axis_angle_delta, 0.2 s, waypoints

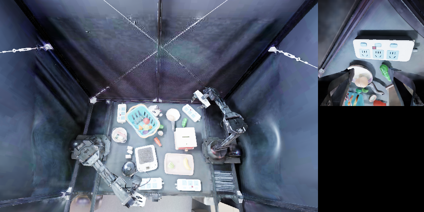R 348 -313 131, -5 32 -94, -76 -63 -17, 61. L -325 121 185, -6 -7 -100, 24 97 -8, 62. Camera -223 3 1253, 44 -1 -90, 2 -100 2

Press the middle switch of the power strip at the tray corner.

right position: 0.2 0.0 0.6; rotation: 0.03 -0.94 -0.34 0.7; gripper: 6.2
left position: 0.0 0.0 0.0; rotation: -0.19 0.87 -0.46 0.1; gripper: 6.2
